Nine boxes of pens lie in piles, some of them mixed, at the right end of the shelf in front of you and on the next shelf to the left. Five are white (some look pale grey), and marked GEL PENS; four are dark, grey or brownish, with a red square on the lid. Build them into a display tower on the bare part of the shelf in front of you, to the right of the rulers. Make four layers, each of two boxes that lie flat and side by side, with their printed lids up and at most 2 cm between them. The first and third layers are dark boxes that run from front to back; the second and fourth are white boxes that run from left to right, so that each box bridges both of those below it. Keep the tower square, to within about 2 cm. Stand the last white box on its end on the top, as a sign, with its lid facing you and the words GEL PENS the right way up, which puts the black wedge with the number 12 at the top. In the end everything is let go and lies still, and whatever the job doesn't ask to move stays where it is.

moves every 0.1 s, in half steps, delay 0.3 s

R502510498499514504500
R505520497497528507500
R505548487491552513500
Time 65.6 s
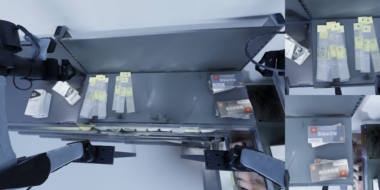C566 R589604313503588547600499495098 L413604319503589546600499494098

R502566480489572516500
R497580473486582520500
R499580473488590520500
R503582476488594520500
R501582476488594520500
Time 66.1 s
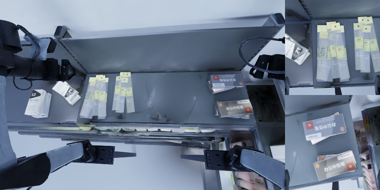C566 R588614311506592538596505473098 L413604319503589546600499494098

R498584477486594520500
R496584477486592520500
R496588477484592519500
R496594477482590519500
R496590477480586519500
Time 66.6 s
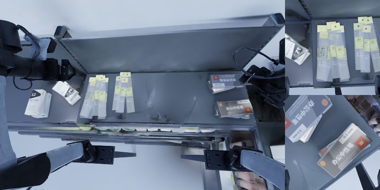C566 R587632305508598520567510427098 L413604319503589546600499494098

R494586477480580519500
R496564481485560513500
R498546481488544510500
R498522489493526507500
R498510491495516505500
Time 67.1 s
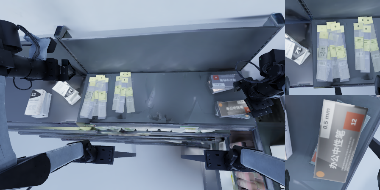C566 R586651300503600504523503403098 L413604319503589546600499494098

R496506491495508503500
R496504487495506503500
R497504485494504501500
R497504485494504501500
R498502487494502501500
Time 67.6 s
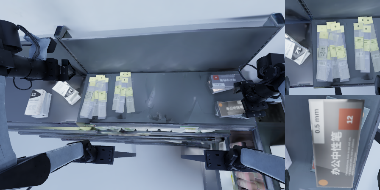C566 R586654301500600502510502401098 L413604319503589546600499494098

R498502487
R498500489
R500500492
R499500494
hold
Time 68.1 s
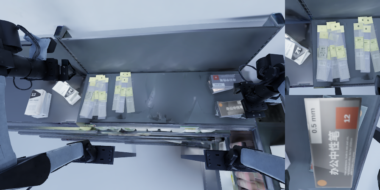C566 R586655300500600501508501400098 L413604319503589546600499494098

hold
hold
hold
R502510509
R506518513504500499500
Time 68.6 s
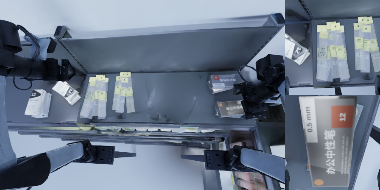C566 R586655299500600499508499400098 L413604319503589546600499494098

R507536518
R508548522506500499500
R508554522506500499493
R508554522509500498493
R504542519509500498494
R505532517509500498500
R505518517509500498500
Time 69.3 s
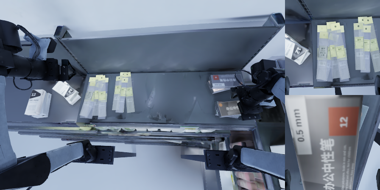C566 R586663298499600497508497400094 L413604319503589546600499494098

R505510515506500499500
R503504515506500499492
R504500513504500499492
R504500511504500499489
R504502511504500499493
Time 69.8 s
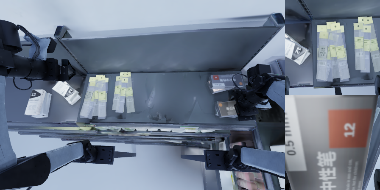C566 R586668298499600498508498400088 L413604319503589546600499494098

R502500511504500499483
R503500507502500498486
R501500504502500500460
R500500500500500500465
R501490496498500500470
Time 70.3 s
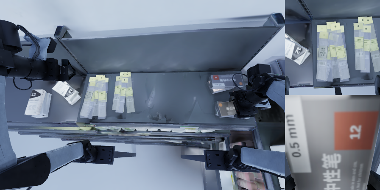C566 R586668299499600499507499400067 L413604319503589546600499494098

R500480492496500501471
R499456494496500501471
R499434496
R501432504502498498490
R501442504506498499490
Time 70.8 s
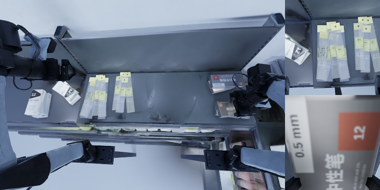C566 R586668299499600498507498400060 L413604319503589546600499494098

R501470496
R499490496
R500496498
R498496498
R500494500
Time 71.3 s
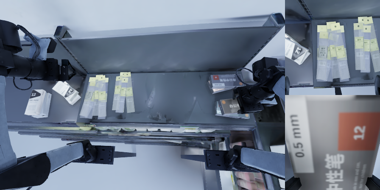C566 R586661300499600499507499400060 L413604319503589546600499494098

R500494502
R500492502
R500492502
R500492502
R500494502
R500496502
hold
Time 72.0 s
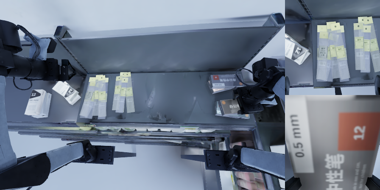C566 R586661300499600499507499400060 L413604319503589546600499494098

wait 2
R489500502500496500490
R479500504500492500490
R451502509500482500490
R424504512500470500490
R389506517500456500490
R368508519500446500490
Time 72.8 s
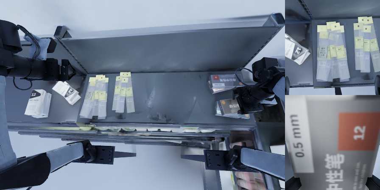C566 R585660300500600500511500401060 L413604319503589546600499494098

R351510524500438500490
R343512531500436500490
R338512538502434500490
R334514535502432500490
R335518531500430500490
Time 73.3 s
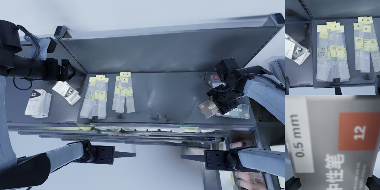C566 R560661302500600499548499412060 L413604319503589546600499494098

R337520530500426500490
R338522528498426500490
R338524526498424498490
R348524519498428498490
R359524513497430495490
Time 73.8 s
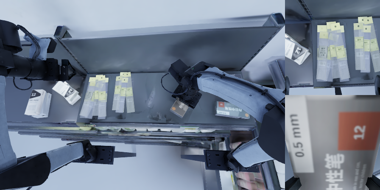C566 R526664308500600499584500446060 L413604319503589546600499494098

R393530508497444495490
R415536506497456495490
R458540498495474493490
R481540494493486493490
R493530493495492493490
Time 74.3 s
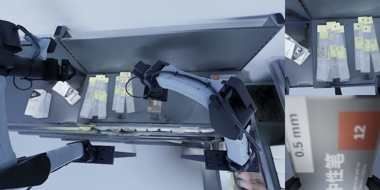C566 R494668313497600502599503486060 L413604319503589546600499494098

R495520493497496495490
R495516495
R495514495
R495514495
R495514495
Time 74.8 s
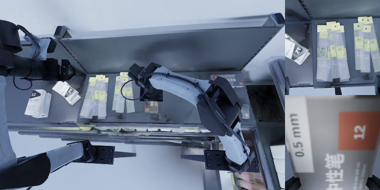C566 R491671314499600500600501494060 L413604319503589546600499494098

R495514495
R496510497
R498504498
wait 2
R500506502
R500516502
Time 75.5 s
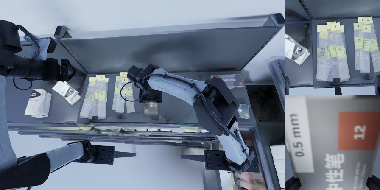C566 R490673313500600499600500495060 L413604319503589546600499494098

R500524502
R500530502
R500524502
R504520499
R505518497
R507518497
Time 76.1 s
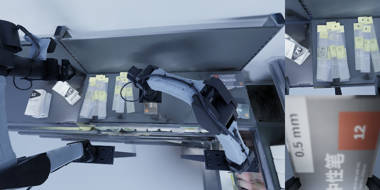C566 R490675313500600499600500495060 L413604319503589546600499494098

R507518495
R507518495
R507518495498500498514
R507516495498500498510
R507518495498500498511
R507514495
R509496496496500497500
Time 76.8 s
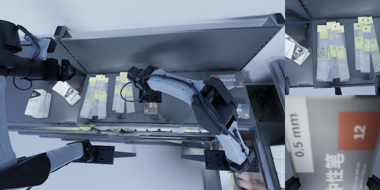C566 R490676313500600500600500495066 L413604319503589546600499494098

R509480494497500495500
R509444494497500495500
R512410492495500495500
R509384496
R509372496498500498500
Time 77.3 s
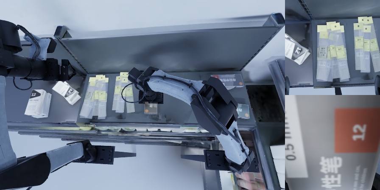C566 R491677312501600499600499495071 L413604319503589546600499494098

R509392496500500500500
R509416494500500500500
R512454490
R509476494
R509484496
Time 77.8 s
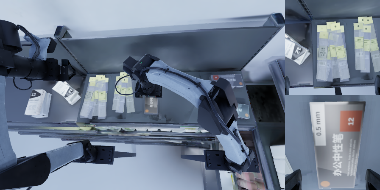C566 R489660314500600499600500495071 L413604319503589546600499494098

R507484495
R507484497
R505482497
R504480499
R504482499
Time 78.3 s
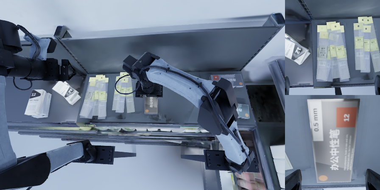C566 R490659313502600498600498495071 L413604319503589546600499494098

R504482499
R504482499
R504484499
R504488499
R502496498
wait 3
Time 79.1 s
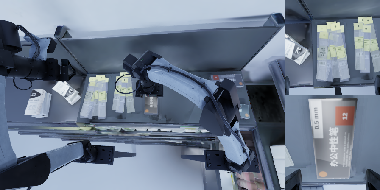C566 R490656313501600499600499495071 L413604319503589546600499494098

R508502502502506502500
R514504503504512503500
R538502501503526505500
R552496504507538507500
R589496505509554508500
R611498505509566508500
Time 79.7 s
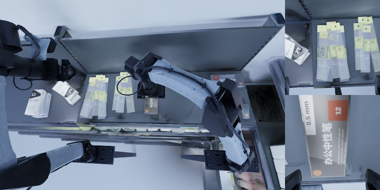C566 R493658311503600497600497494071 L413604319503589546600499494098

R630502501509574508500
R636504500509578506500
R641508497509578506500
R643510497507578505500
R645510495507578503509
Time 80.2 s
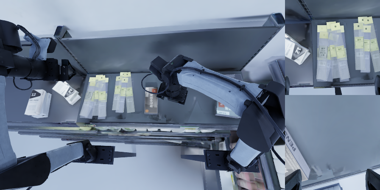C566 R518658307502600497592496460071 L413604319503589546600499494098

R645510495506576503509
R646512492506574501512
R649512490504572501507
R640512490504568501510
R632510493504562501507
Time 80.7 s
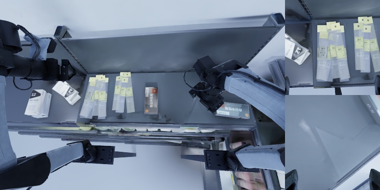C566 R551659303500600498560498420081 L413604319503589546600499494098

R605510496504548501507
R586510498502538500500
R557508503502524500500
R538508505502516500500
R519506508502508500500
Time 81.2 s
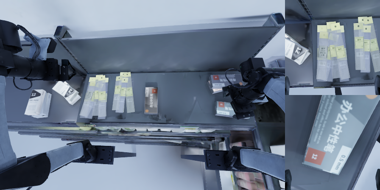C566 R580660299499600499517499401095 L413604319503589546600499494098

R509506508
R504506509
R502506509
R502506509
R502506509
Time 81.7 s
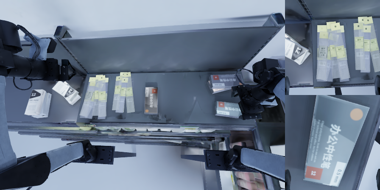C566 R586660299499600499508499400096 L413604319503589546600499494098

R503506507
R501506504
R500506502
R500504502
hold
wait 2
